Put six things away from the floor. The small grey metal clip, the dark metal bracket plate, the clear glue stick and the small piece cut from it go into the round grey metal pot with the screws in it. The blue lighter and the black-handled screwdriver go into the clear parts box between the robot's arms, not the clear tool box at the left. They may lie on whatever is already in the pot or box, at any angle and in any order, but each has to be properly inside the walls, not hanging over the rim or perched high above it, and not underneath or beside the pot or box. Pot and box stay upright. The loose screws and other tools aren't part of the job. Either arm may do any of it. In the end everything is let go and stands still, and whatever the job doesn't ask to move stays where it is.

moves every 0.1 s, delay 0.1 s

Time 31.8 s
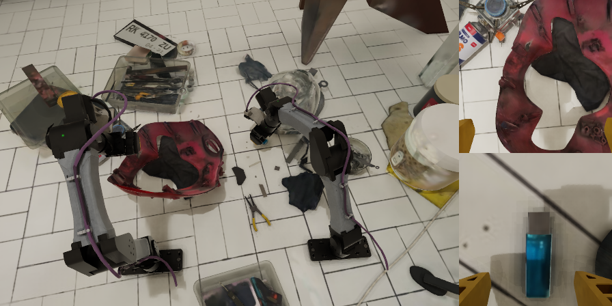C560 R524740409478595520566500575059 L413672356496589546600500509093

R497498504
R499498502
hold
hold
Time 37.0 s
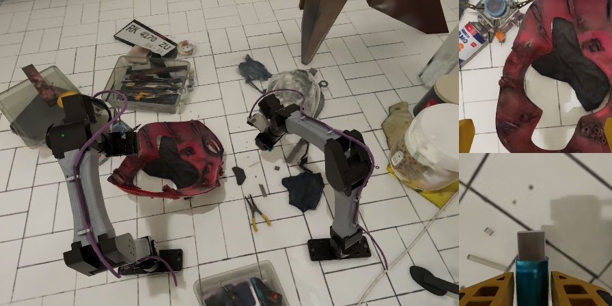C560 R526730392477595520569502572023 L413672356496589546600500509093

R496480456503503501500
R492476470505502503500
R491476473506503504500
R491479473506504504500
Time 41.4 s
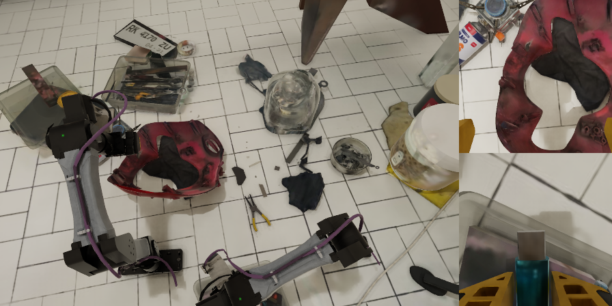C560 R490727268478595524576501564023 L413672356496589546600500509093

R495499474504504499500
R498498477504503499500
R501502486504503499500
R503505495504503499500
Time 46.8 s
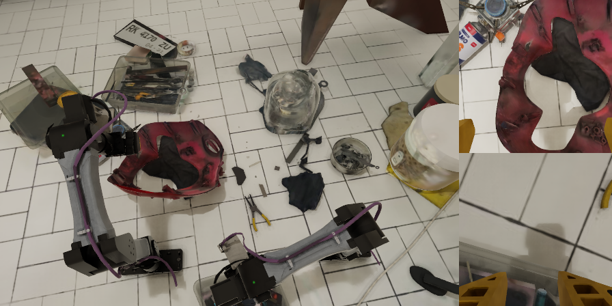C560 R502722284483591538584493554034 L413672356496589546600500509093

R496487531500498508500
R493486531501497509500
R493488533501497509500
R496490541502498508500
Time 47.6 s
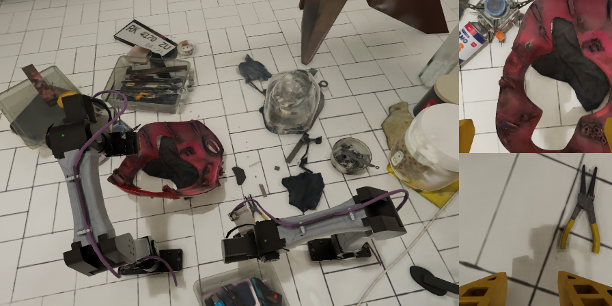C560 R507722306482589542585493552034 L413672356496589546600500509093

R491487532502497508500
R489487531502496508500
R488488534503496509500
R489489542503497509500
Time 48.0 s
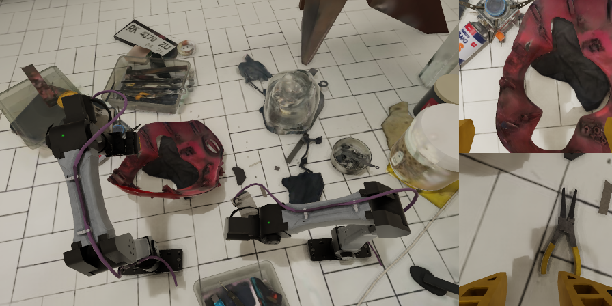C560 R509722318482588544586492550034 L413672356496589546600500509093

R489488532502497509500
R486487530502495510500
R486487533502495510500
R486488540502495510500
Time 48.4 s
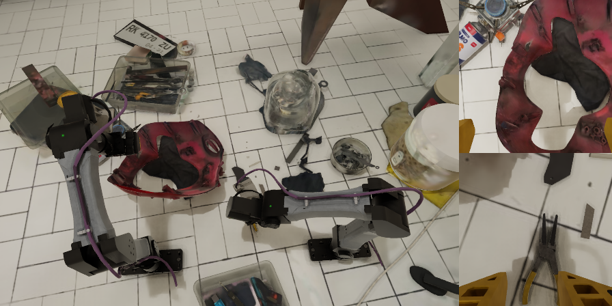C560 R510722329483587547587491548034 L413672356496589546600500509093

R486487531501496510500
R484490529502495510500
R483493532502494510500
R483496540502495510500
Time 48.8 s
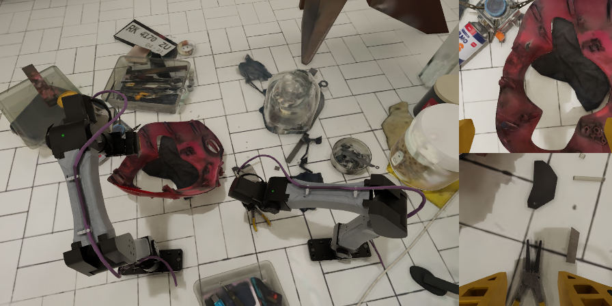C560 R511722340482585549588492547034 L413672356496589546600500509093

R485496532502496509500
R483506528502495508500
R482513528503494509500
R482518532503495509500
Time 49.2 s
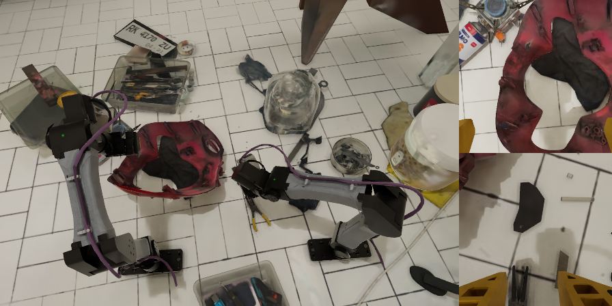C560 R512724350481584550589493545034 L413672356496589546600500509093

R483512528503496509500
R479508520504495510500
R478507513504494511500
R481510510503495510500
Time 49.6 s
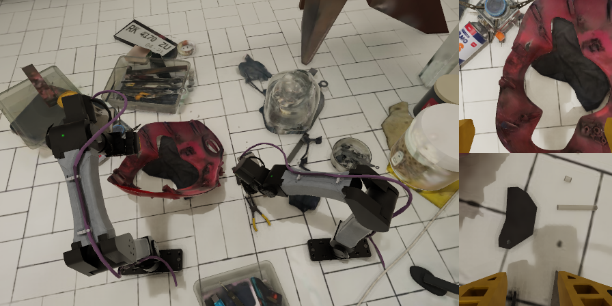C560 R512731356481584551589492545034 L413672356496589546600500509093

R482509510503496509500
R482505510503497510500
R482501510503497510500
R484500510503497509500
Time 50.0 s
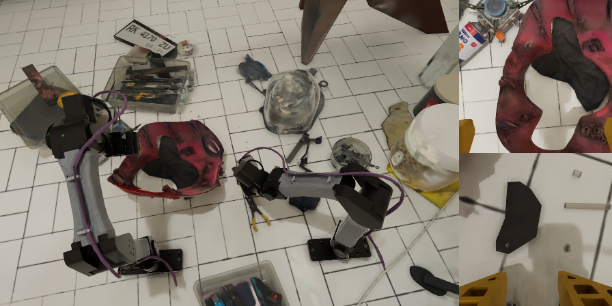C560 R512737357480583552589493546034 L413672356496589546600500509093

R484501510503497509500
R485502509502497508500
R486502508502497508500
R486498508502497508500
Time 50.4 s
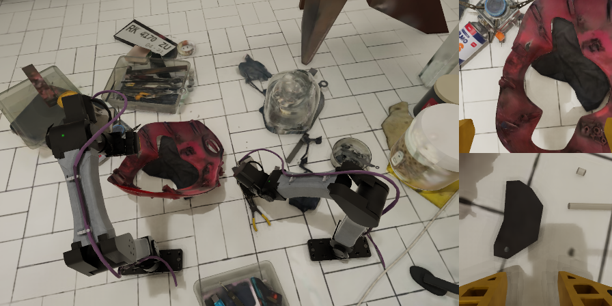C560 R511740358479583552589493546034 L413672356496589546600500509093

R486495508502496508500
R486493507502496508500
R487494507502496507500
R487494506502497507500
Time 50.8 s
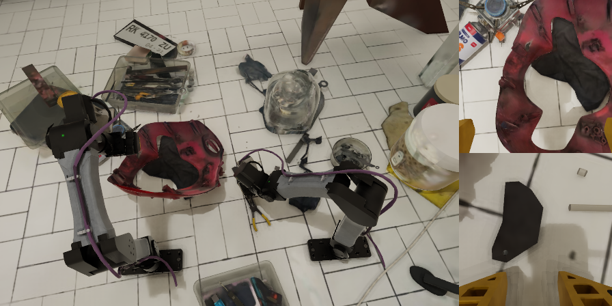C560 R511740358479582553589494546034 L413672356496589546600500509093

R487494506501497507500
R488494505501497506500
R491495503501498505500
R493497502501498504500
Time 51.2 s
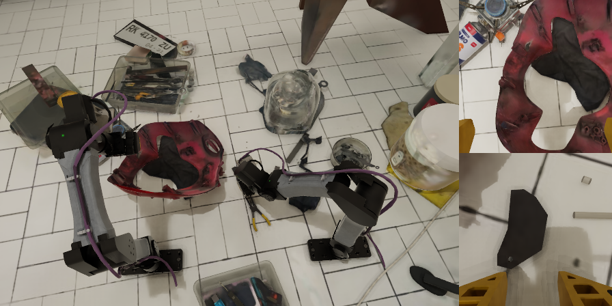C560 R509739360475581553588497547034 L413672356496589546600500509093

R496498501
hold
hold
hold
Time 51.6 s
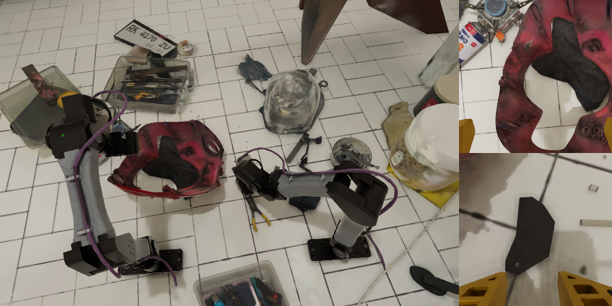C560 R507739360471580553587499549034 L413672356496589546600500509093

hold
hold
R498506505500501499526
R495511509500501499526
R492513511500500500513
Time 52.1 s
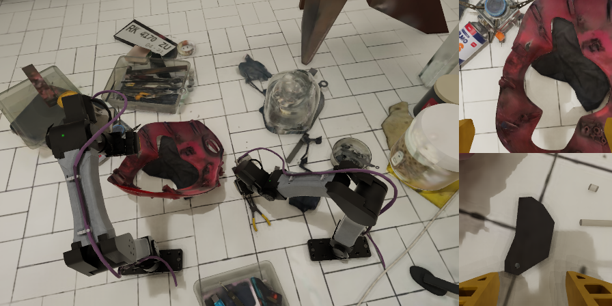C560 R508740360472580553588499548053 L413672356496589546600500509093

R489509512
R486501512502499503500
R484498512502499504500
R486498510502499503500
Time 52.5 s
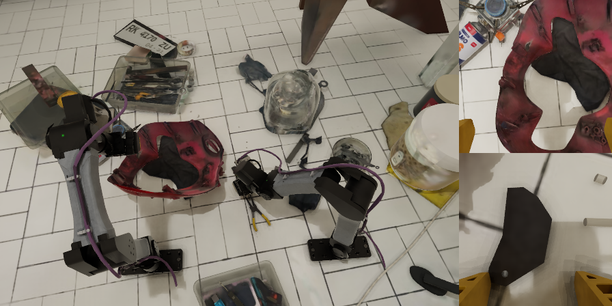C560 R508745362474581552588498548059 L413672356496589546600500509093

R488501509
R490503508
R492505508
R494505505
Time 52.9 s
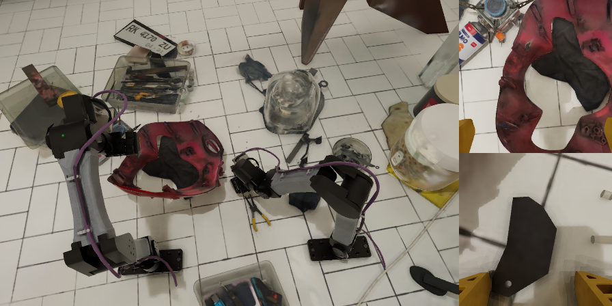C560 R505745365471579554588499548059 L413672356496589546600500509093

R497505502
R499505501498500497500
R499505500498500497500
R499505500498500497500
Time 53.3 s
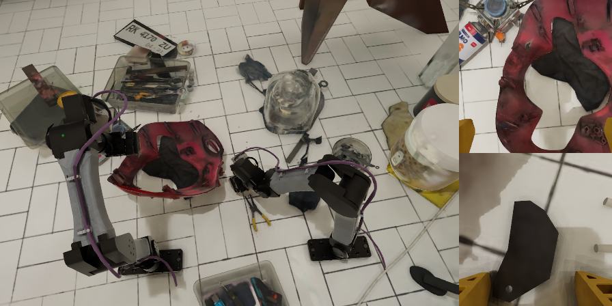C560 R504745366470578555588500548059 L413672356496589546600500509093

R500505499498500497500
R502505499498500497500
R504505498498500497500
R504505497498500497500
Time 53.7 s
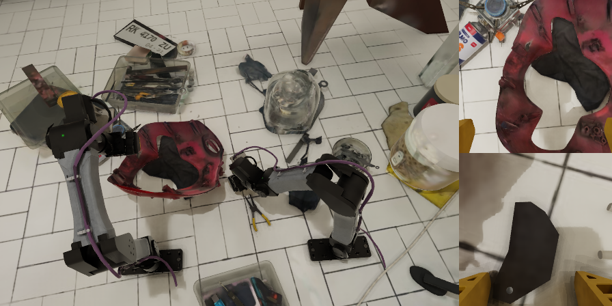C560 R503745367470578555588500548059 L413672356496589546600500509093

R504504497498500498500
R503504498
R503503498
R503503498
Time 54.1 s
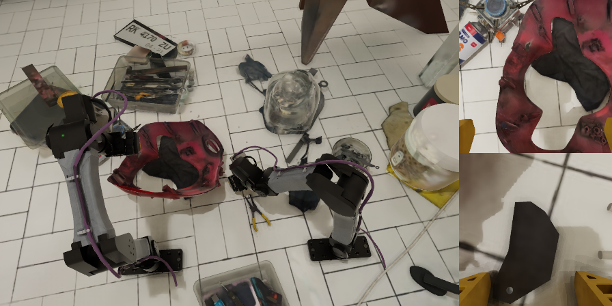C560 R503745367470579554588500548059 L413672356496589546600500509093

R502500501
R499495505
R497495508
R497498509
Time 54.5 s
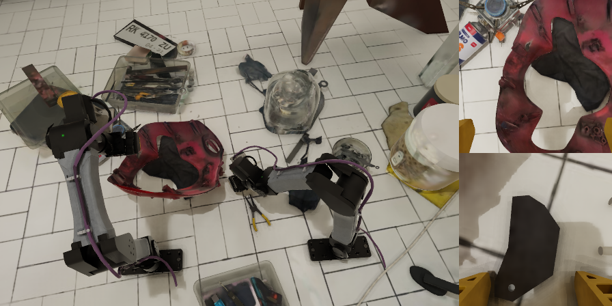C560 R504746366472581552588500548059 L413672356496589546600500509093

R497501509
R497501507
R497500506
R498500504
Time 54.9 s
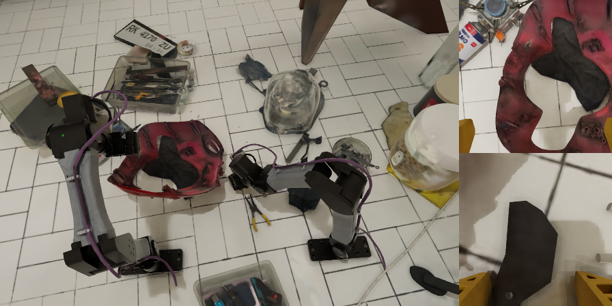C560 R503746368472581552588500548059 L413672356496589546600500509093

R498501504
R498500504
R498501504
R498500504
R499500503
hold
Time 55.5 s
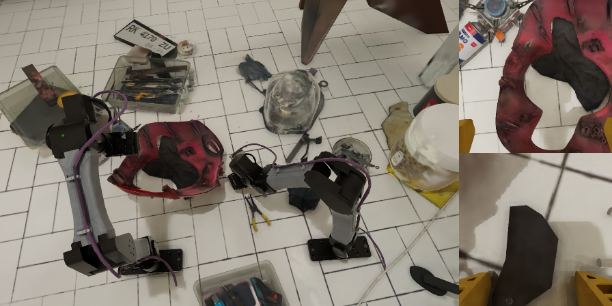C560 R503746369471580552588500548059 L413672356496589546600500509093

hold
hold
R501501500501500499495
R501501500501500499495
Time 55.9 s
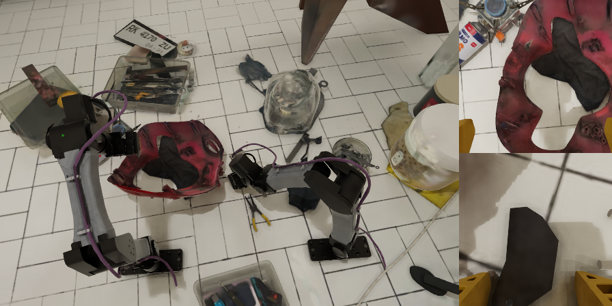C560 R503746369471580553588500548059 L413672356496589546600500509093

R501501500501500499490
R502501500500500499490
R503501500500500499490
R503501499500501499490
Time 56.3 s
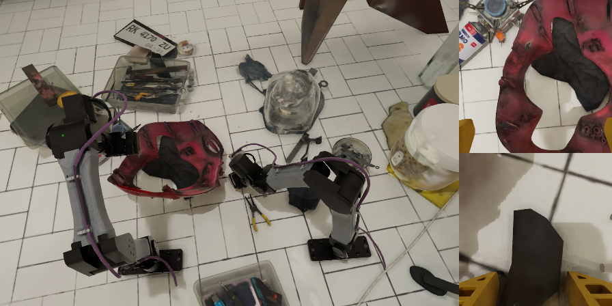C560 R502746369470579553587500549046 L413672356496589546600500509093

R506485495498500498490
R508468491497499497490
R513446487494498495495
R516426484492496496495
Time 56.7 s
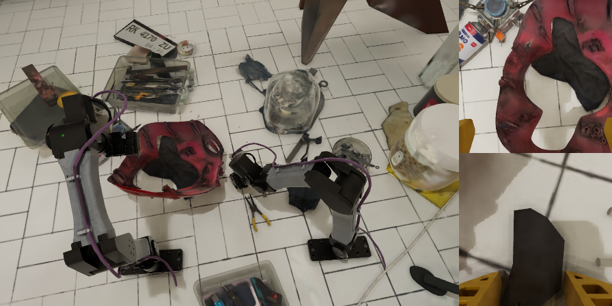C560 R504746367474583550587498549043 L413672356496589546600500509093

R522415489492495499495
R515431493495496503505
R525440492494495501500
R530457492493494500500
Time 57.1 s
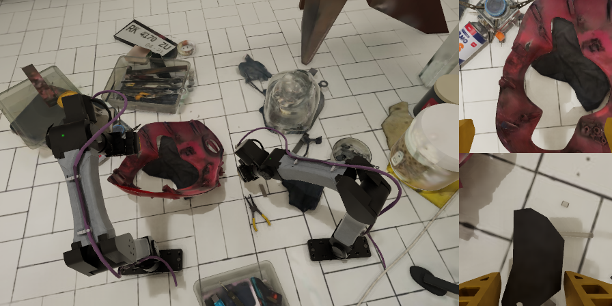C560 R512729365480588543586495550043 L413672356496589546600500509093

R535458496493494501500
R535457501495494504500
R519461500498494506500
R517466501499493507500
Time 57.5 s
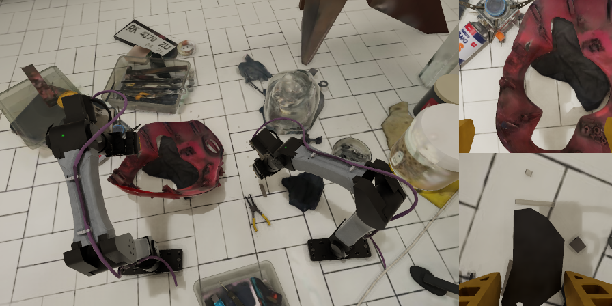C560 R527724365487593533585494552043 L413672356496589546600500509093

R520470503499493506500
R527471505498492506500
R519472505500494507500
R518473504501493507500
